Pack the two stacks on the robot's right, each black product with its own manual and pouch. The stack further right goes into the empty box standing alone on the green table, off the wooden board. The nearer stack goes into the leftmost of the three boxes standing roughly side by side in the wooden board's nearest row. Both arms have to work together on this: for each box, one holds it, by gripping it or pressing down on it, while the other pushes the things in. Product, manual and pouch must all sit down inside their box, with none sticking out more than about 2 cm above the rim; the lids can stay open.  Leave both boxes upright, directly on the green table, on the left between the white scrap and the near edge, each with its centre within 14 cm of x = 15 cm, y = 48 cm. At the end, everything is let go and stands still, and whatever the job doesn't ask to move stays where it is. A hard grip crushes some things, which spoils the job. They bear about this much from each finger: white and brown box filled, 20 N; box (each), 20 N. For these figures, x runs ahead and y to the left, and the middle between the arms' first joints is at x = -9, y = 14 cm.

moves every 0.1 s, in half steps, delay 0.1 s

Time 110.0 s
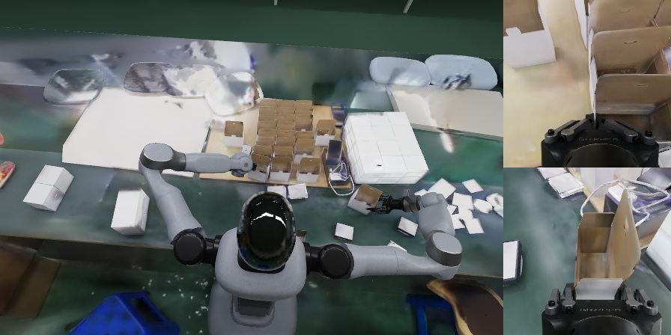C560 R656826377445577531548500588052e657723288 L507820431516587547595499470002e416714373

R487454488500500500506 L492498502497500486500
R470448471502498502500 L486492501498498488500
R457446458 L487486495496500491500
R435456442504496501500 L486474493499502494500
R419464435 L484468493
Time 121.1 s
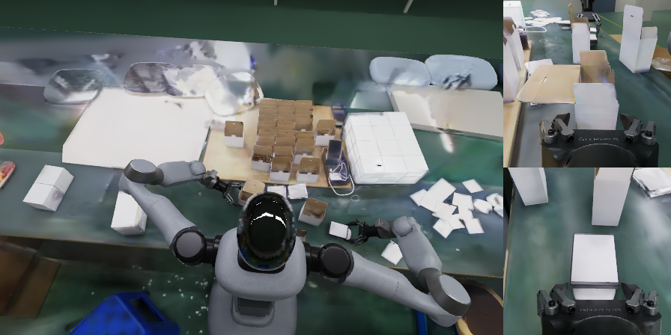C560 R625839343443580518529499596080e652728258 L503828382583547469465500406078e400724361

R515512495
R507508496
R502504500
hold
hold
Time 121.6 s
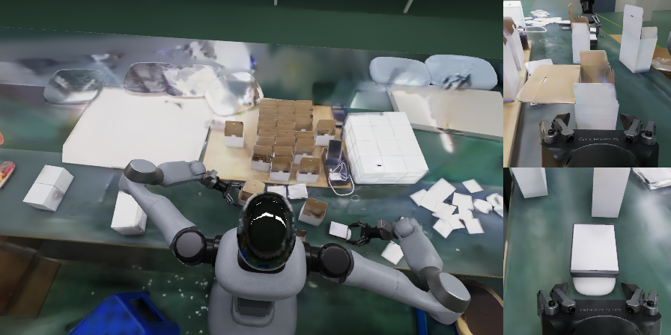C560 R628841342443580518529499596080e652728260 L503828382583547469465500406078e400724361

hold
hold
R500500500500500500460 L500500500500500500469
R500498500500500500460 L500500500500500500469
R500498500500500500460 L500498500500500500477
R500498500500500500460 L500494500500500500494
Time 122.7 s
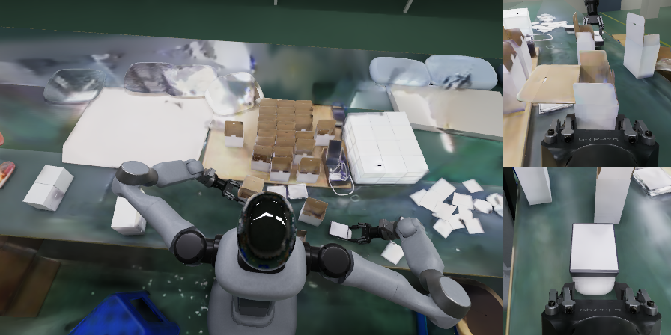C560 R627835341442579517529500596057e650728256 L502820385585547476470506405052e394721354

R464394505509496516490 L483432528545470489500
R444390505510502518490 L474440532551464492500
R425394505508506519490 L471444540554462493500
R400408510507510515490e469494447 L467448548554462495500
R387422517506516509490e467490448 L461458551553462499500
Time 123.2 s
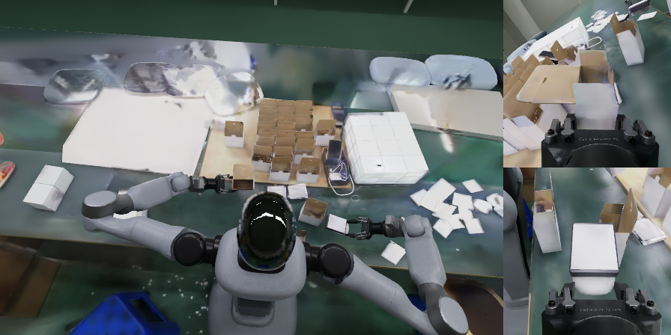C560 R614810342431569523531499595057e644730244 L494805397587543525500550413052e377721324

R371440518501516504490 L460464555554464503500
R366450525500516502490 L462472553555466507500
R360462535502512500490 L462478557555470511500
R361474540499508496490 L465482558554474516500
R363484548499500494490 L466488564553476522500
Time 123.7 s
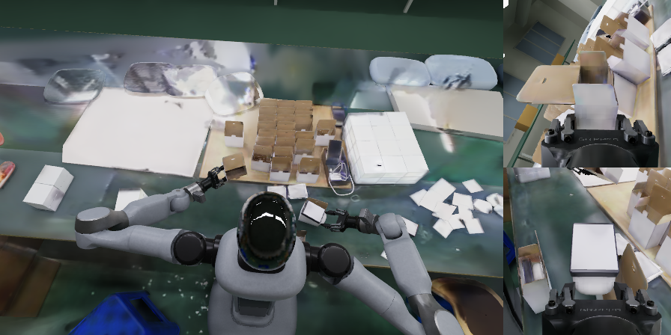C560 R584798350435568535547499588056e641729240 L482797413570522568518587453052e375724314

R366490554501494494490e567502621 L465494568552478526500
R373500558500490492490 L469500559544482526500
R378504562500486490460 L473504550535484523500
R386510560500488490460 L484502532521490514500
R393512558500494490460 L493502518510496508500e519490541
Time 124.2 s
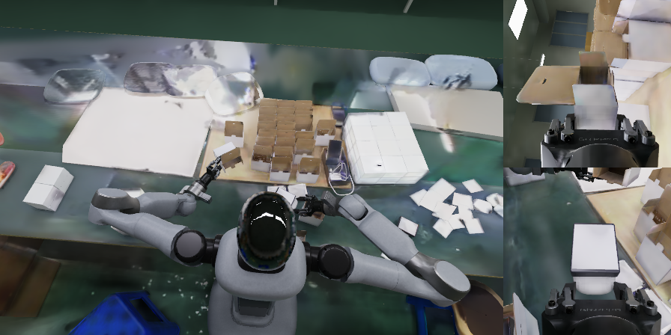C560 R553798367439572533545497589055e655726275 L475794428554504584504600493052e380724333

R404512548498506490490 L496500509505498503500e515484532
R408508541496512491490 L501500504
R415504523496520493490
R420500518497526495490e442466648
R423498503495528497490e427462645
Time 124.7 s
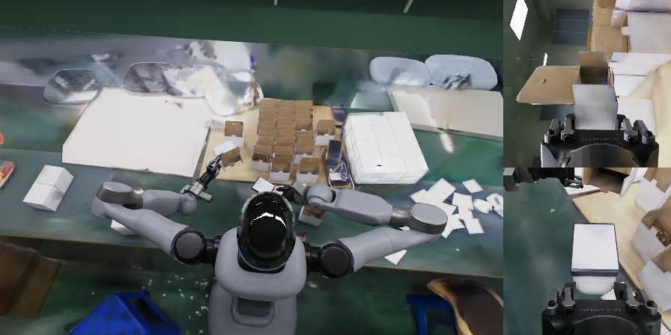C560 R530800379449577539557497582055e650719320 L474795430552502585502600496052e383723338

R430494506497532495490 Le509488514
R425492503495536497490 Le509486516
R417488503496538499490
R420488518496532499490
R421488532496524501490
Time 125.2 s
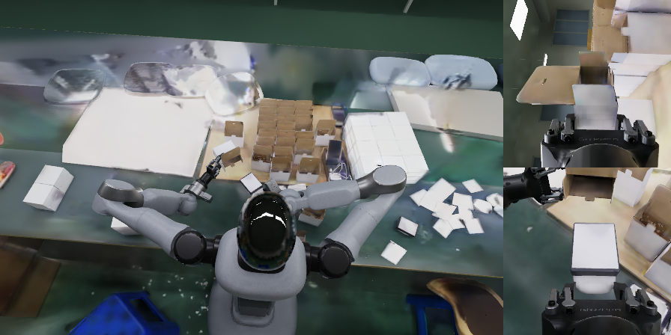C560 R513799380467581548582499558055e627715354 L474795430553502585502600497052e384722340

R437488550498516500490
R448488553500506500490e441480532
R469490549e466478515
R481492538 Le507490513
R491498518 Le506490511
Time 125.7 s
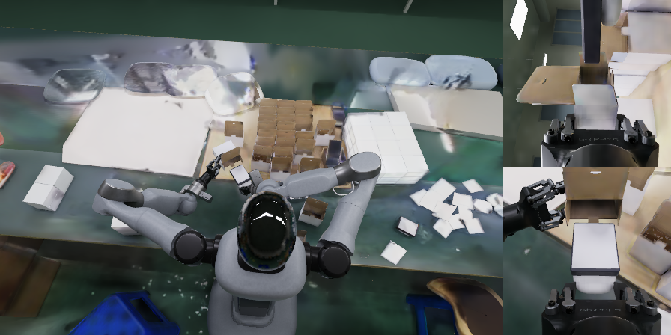C560 R501798390472582550587499550055e610713366 L474795430552502585502600497052e384721340

R495498507
hold
hold
hold
hold
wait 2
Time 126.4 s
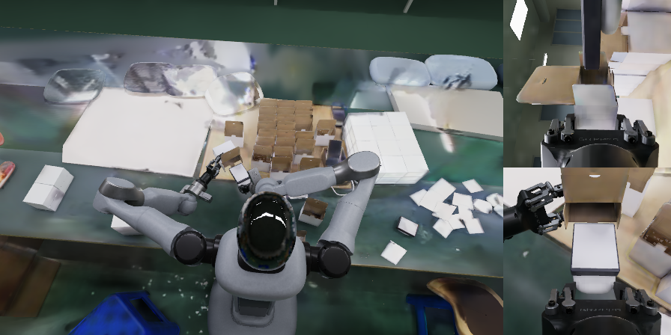C560 R500798392472582550587499549055e609713366 L474795430552502585501600496052e384721341

hold
R497498505
R496498509
R490498520
R484498530
R476498544
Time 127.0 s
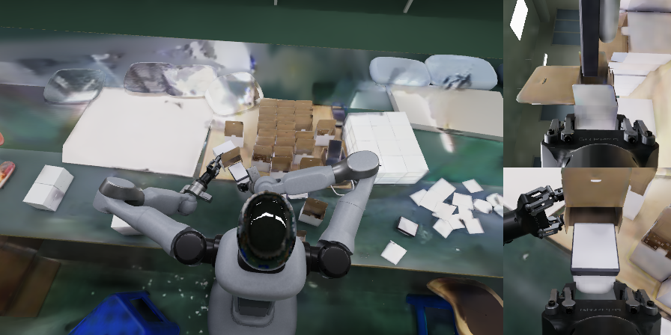C560 R498797394472582550587499550055e608713367 L474795430552502585501600497052e385720341

R470500553
R467502560
R467504560
R471504557
R472504555
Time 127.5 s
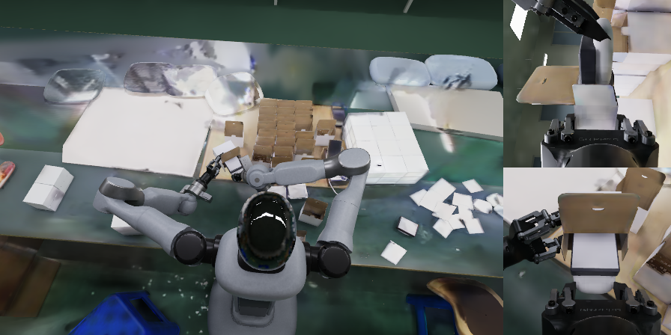C560 R491797407472582550587499550055e601713370 L474795430552502585501600497052e385720341

R478506543
R482506534
R488504523
R493504516
R497502507
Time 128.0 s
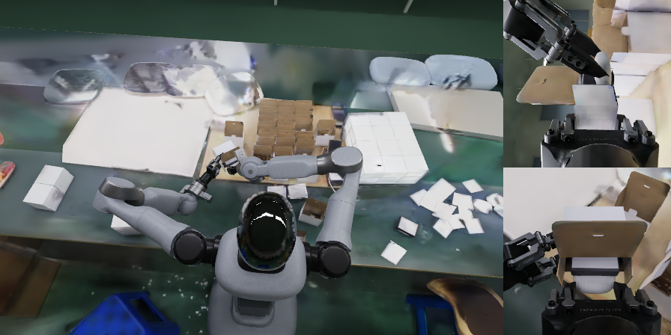C560 R486798416472582550587499550055e596714372 L474795430552502585501600497052e385720341

hold
hold
hold
R500502500500498500515
R502500498500498500515
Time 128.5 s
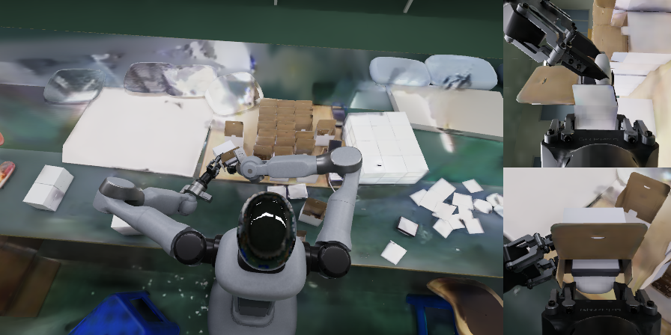C560 R485798416472582550587499550055e595714372 L474795430552502585502600497052e385720341

R508496490500500500512
R514494479
R517492472
R516490470
R515490474
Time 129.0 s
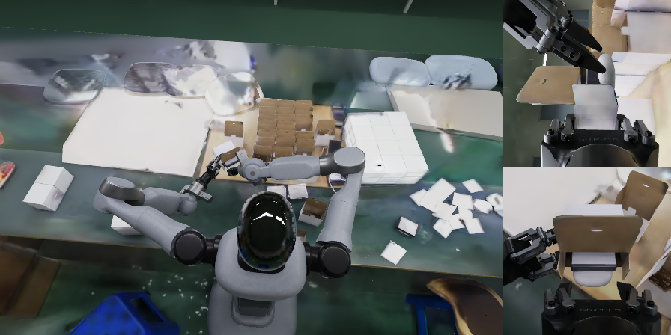C560 R488797413472582550587499550068e598714371 L474795430552502585501600496052e385720341

R512492477
R507498486e510508498
R503500493e504510499
R502502498
hold
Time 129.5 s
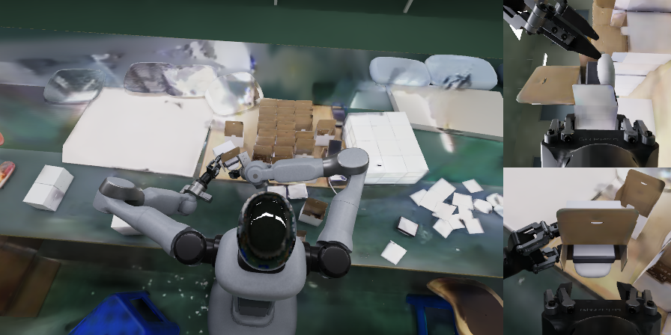C560 R490795410472582550587499550068e600714370 L474795430552502585501600496052e385720341

hold
hold
R502502498498500500460
R500500498500500500460
R497500505500500500461
R492500510500500500480
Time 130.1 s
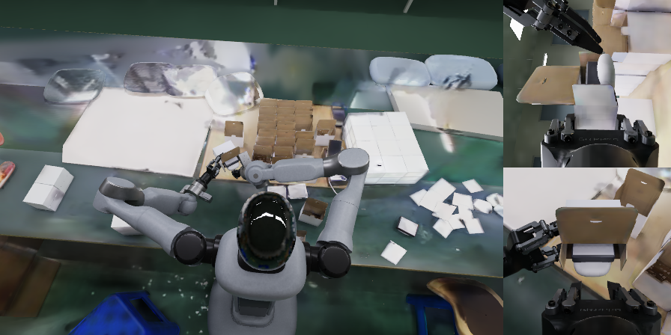C560 R490796409472582550587499550033e600714370 L474795430552502585501600497052e385720341

R486500523500500500491
R482500530
R480500535
R480502535
R485500527
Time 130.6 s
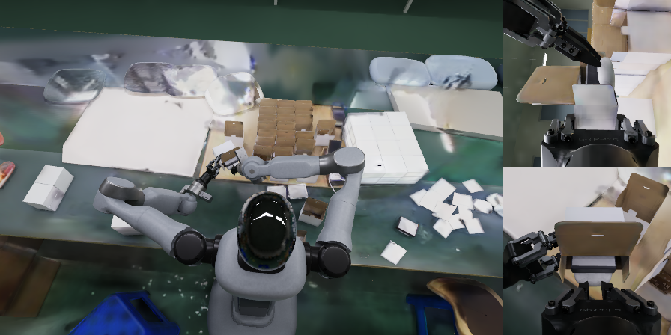C560 R486796415472582549586499551019e597714371 L474795430552502585501600496052e385720341

R491500518 L504498497
R497502507
R499500504 L504498499
R499500504 L504498499
R499500504 L504498499
R499500504 L504498499
R499498504 L504498499
L504498499
L504498499
L504498497
L504498497
L504498499
L504498499
L504498497
R503498495 L504498497
R508496488
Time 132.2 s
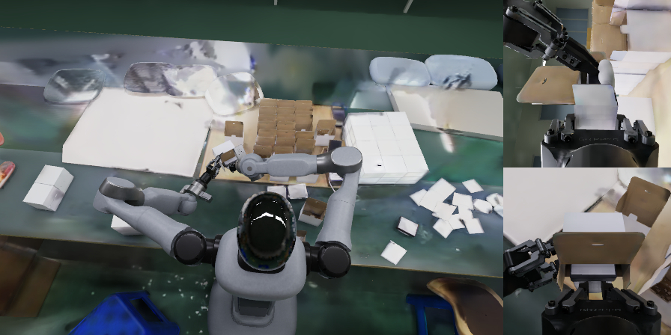C560 R485796417472582550586499550019e595715372 L473795430552502585501600496052e385720342

R512494479
R513496475 L496500503
R511502473 L491502506
R511508475 L491502506
R507512486 L493502504
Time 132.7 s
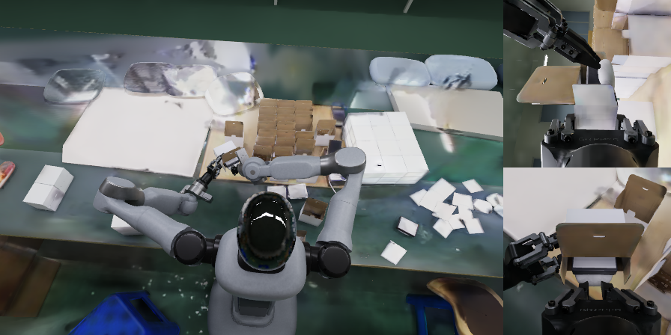C560 R488795413472582550586499550019e598714371 L475794429553502585502600497052e385720342

R502516498 L495504503
R494512511 L494504501
R489510518 L498502500
R487504525
R487504525
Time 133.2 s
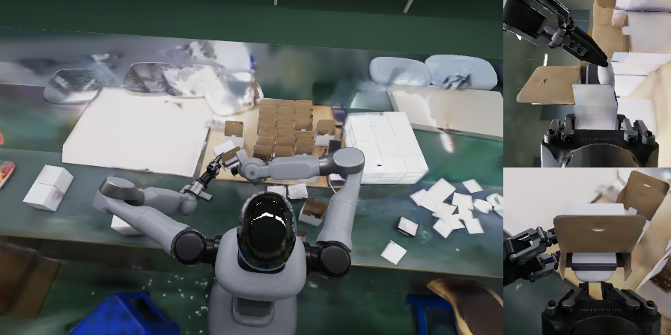C560 R487798414472582550586499550019e597715371 L474794430552502585501600497052e385720342

R490502520
R495500515
R497500507
R499500504
hold
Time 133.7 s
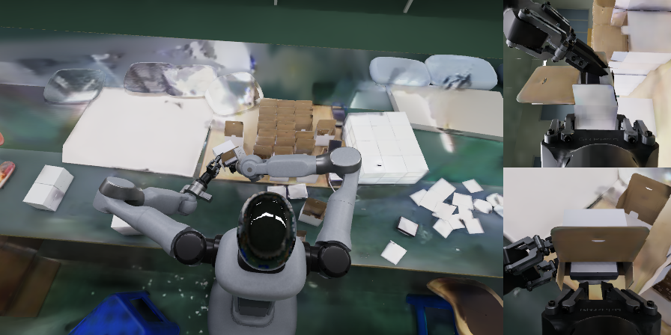C560 R485798418472582550586499550019e595716372 L474795430552502585501600497052e385720342

hold
R504498491500500500540
R511496482500500500540
R526490458500500500540 L500502498
R536484438500500500537 L496502501
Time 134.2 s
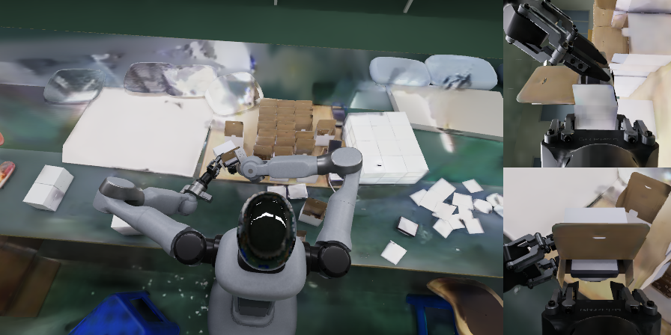C560 R487798415472582550587499550053e598715371 L474794430553502585502600496052e384720341

R552480422500496500525 L484504493491498496500
R565480417502494502513 L472506483486498491500
R587488433505488503500 L457510468476498484500
R599498447507482503500 L449514459469496478500
R617510474507480503500 L439514451466494474500
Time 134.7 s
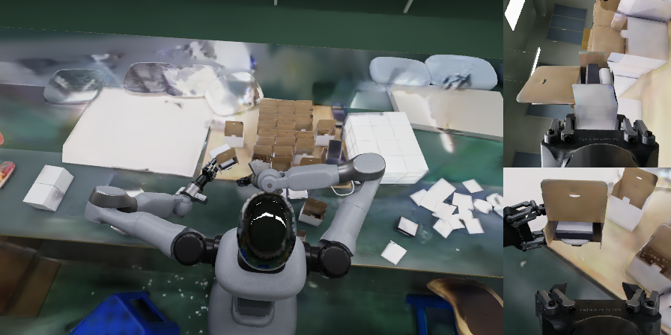C560 R502794400467580551583499556083e616713361 L468797425552509585510598483052e380721327

R622516488507476503500 L437514443464496473500
R630520498504480501500e620494359 L431516441461494471500e501602253
R626518499502482502500e598486360 L429508443464492473500
R627514505502484500500 L426510439464494473500
R628514507500488500500 L425518434462494473500
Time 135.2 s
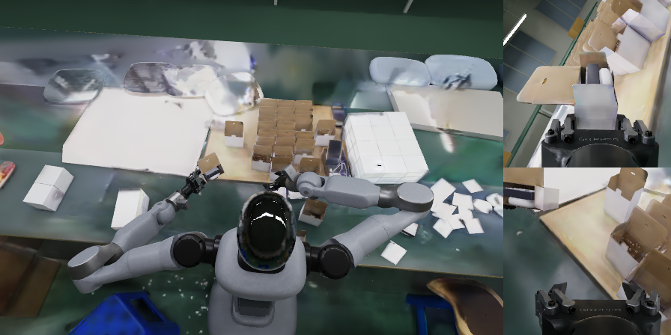C560 R531797397454576546569497573083e645713331 L452802409554526580534580451052e376735278

R628512509498490498500 L417522433460494473500
R630512508497490496500e529494400 L417522431458494474500
R632510508497492495500e519494414 L413526432458492474500
R634510506495492495500 L417528431460492473500
R635510501494492493500 L420536426460492473500e518494466
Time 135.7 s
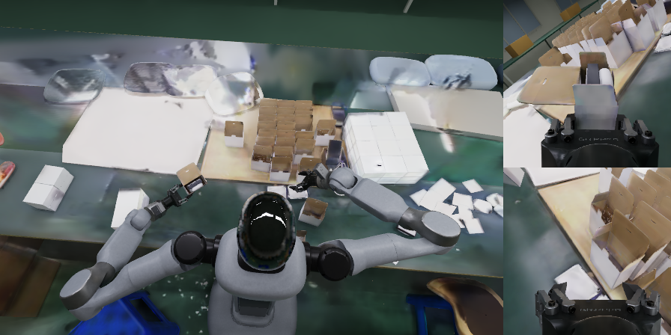C560 R562800397451578538558497581083e655714304 L433808391559540570554545429052e381730261

R637510501496494493500 L421542424460492473500e515506473
R635512493494496493500 L431548430464492475500
R636514489494496493500 L440556435467494476500
R635516483496496491500 L456560444474496483500e497516507
R636520475496496491500 L467558460482496489500e499526506
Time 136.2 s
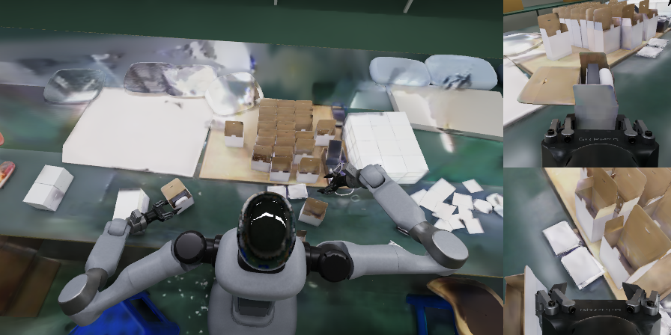C560 R596804394455584530551497586083e657719290 L418819373567546558563507423052e383728258

R632522467494496493500 L482544481491498494500
R633524463494496493500 L492534491
R500500500500500500500 L500500500500500500500
R500500500500500500500 L500500500
R505502485498490498500
